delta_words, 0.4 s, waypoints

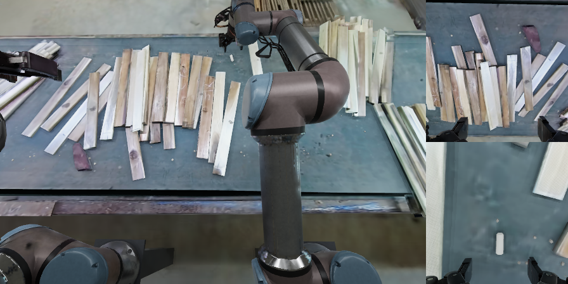R 87 706 826, -4 97 25, -99 0 -16, 72. L -369 336 316, -1 87 48, -100 -1 -1, 88. Camera 767, -1 90 43, 100 1 0

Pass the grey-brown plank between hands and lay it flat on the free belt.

R right 3 up 6 near 11 ccw 3 open 1
